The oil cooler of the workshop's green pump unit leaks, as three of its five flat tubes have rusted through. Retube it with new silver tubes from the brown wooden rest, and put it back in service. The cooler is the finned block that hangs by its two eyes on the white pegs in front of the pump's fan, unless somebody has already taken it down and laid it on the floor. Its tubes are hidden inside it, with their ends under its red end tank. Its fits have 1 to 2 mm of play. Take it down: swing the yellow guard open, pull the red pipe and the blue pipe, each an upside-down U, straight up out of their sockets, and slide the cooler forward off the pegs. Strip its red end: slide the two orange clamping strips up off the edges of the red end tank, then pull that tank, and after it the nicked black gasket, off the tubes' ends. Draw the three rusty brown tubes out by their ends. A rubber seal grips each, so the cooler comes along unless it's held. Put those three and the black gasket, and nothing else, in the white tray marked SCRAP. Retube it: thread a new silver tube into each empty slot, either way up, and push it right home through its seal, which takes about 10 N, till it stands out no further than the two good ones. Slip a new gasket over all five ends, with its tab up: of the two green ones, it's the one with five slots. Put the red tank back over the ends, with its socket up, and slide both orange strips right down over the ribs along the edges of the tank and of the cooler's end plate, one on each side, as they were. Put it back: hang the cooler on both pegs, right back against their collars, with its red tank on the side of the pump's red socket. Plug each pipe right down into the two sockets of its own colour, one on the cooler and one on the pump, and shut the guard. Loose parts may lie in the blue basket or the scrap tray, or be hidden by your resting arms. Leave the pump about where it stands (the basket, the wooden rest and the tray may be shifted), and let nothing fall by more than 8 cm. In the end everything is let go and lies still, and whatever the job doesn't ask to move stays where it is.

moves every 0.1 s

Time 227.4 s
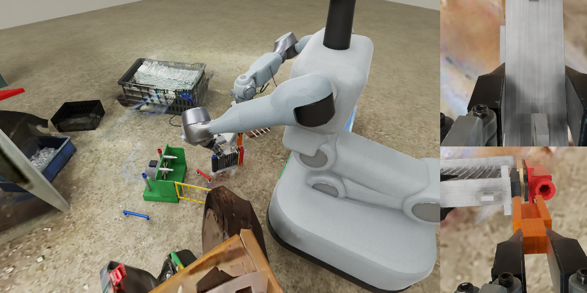C545 R527720482499600499592501539014e588627547 L509752475553582523539501408029e483629394

R496491507500499500490
R495497508
R494503511
R493505515500499500490
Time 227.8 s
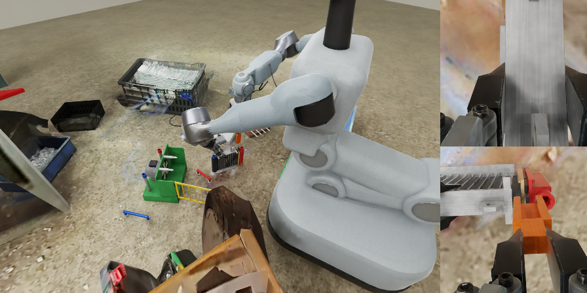C545 R525719486499600499592501540014e589626548 L509752475553582523539501408029e483629394

R493505515e502495503
R493505515
R494506515
R495506514
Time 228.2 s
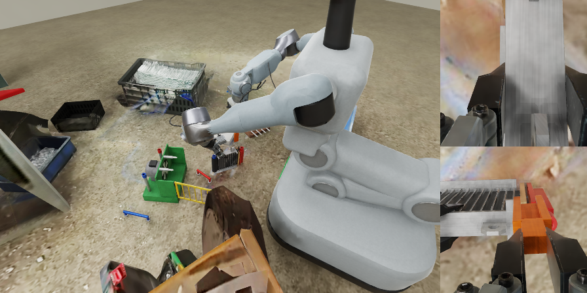C545 R523721491499600499591501541014e590624549 L509752475553582523539501408029e483629394

R495505512
R494506512
R494507512500499500490
R494508513
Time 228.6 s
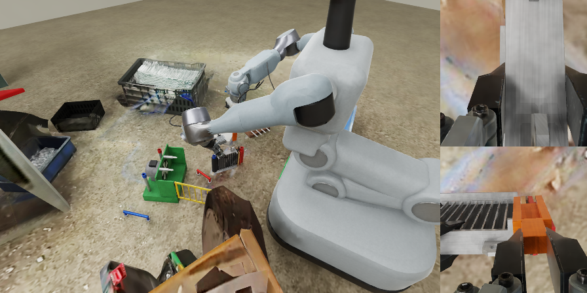C545 R520724495499600499591501542014e590624549 L509752475553582523539501408029e483629394

R494509513
R494509513
R495510512
R495510511e503508497
